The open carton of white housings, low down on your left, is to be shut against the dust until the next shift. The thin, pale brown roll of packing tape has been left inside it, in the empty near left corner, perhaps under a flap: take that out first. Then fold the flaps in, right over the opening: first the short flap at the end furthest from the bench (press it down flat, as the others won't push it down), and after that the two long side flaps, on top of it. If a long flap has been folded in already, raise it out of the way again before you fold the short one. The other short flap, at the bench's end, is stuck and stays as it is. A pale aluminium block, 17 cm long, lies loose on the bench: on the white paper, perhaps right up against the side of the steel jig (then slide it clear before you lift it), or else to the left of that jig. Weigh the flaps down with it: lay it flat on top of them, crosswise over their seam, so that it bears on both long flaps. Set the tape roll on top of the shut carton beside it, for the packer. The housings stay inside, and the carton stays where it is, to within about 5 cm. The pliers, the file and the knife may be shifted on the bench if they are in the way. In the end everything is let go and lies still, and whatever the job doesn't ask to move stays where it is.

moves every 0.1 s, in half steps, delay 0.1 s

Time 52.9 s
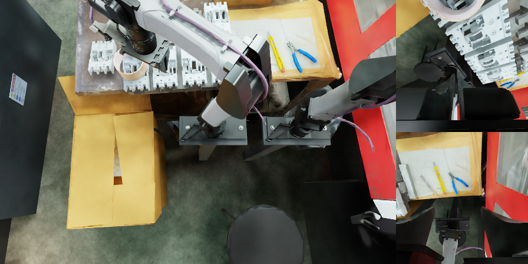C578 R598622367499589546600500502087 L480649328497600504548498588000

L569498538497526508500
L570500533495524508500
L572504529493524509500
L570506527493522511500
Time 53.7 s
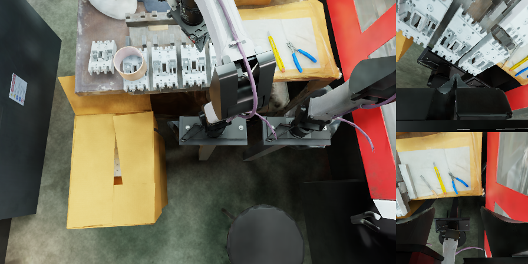C578 R598622367499589546600500502087 L505650343493600500577505563000

L564506536497524512500
L561500538499524512500
L561496542501524512500
L563496544503526512500
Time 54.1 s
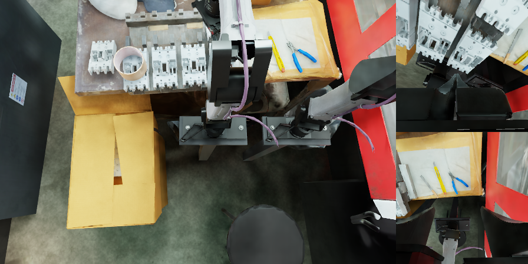C578 R598622367499589546600500502087 L517652349490599497587510549000

L561498542501526512500
L561504542501526512500
L561508544501528512500
L559512542501528512500
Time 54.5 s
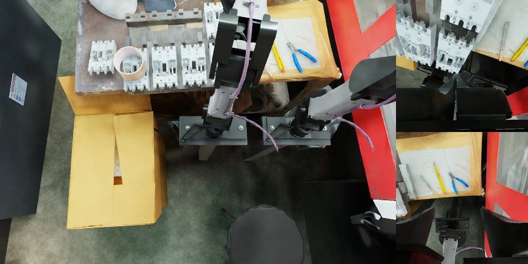C578 R598622367499589546600500502087 L529654356485599496594515532000

L553524545501526512500
L547536545499526514500
L545544547499528514500
L530528534503522510500
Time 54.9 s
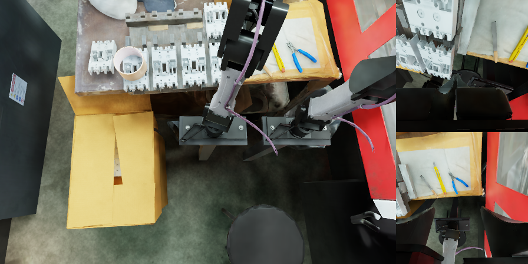C578 R598622367499589546600500502087 L538661362480598494596521518000

L512538525505518508500
L499550522506514506500
L495570512501514508500
L492560497495512510500
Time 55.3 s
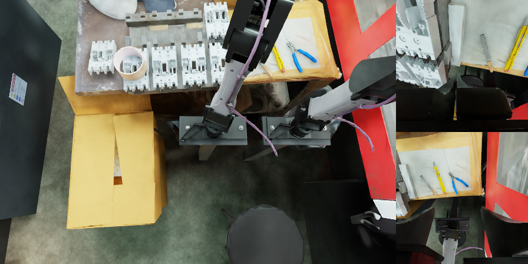C578 R598622367499589546600500502087 L540671367479598497597522512000

L487552493495510508500
L484544495498508506500
L484542493498506506500
L481538491499504508500
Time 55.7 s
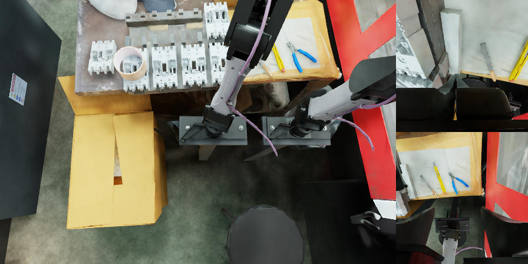C578 R598622367499589546600500502087 L540678367478598497597522509000

L484532493498504506500
L484526495500504506500
L482522495500502506500
L482522495500502506500
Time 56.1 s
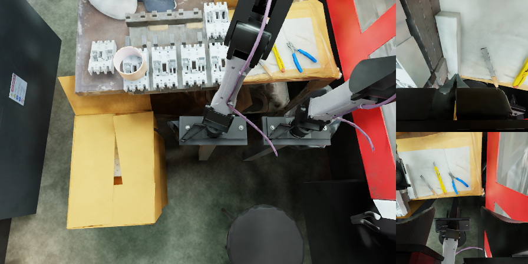C578 R598622367499589546600500502087 L539682367478597497597522507000

L480520495500500506500
L482520495498500506500
L482516495498500506500
L484512495500502506500
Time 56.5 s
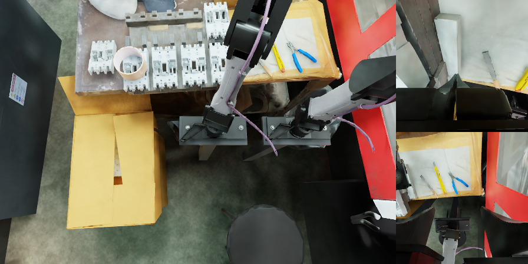C578 R598622367499589546600500502087 L538684367478597497597523508000

L486508495500502506500
L486504497
L488504497
L488504497
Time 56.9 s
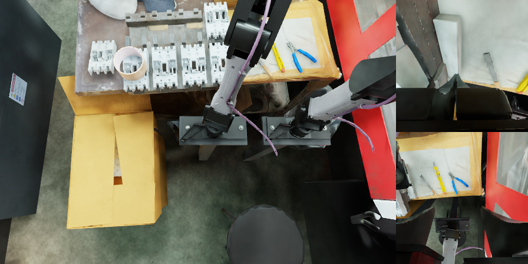C578 R598622367499589546600500502087 L538685367477597496597523507000

L490502497
L492500501
L496498502
hold
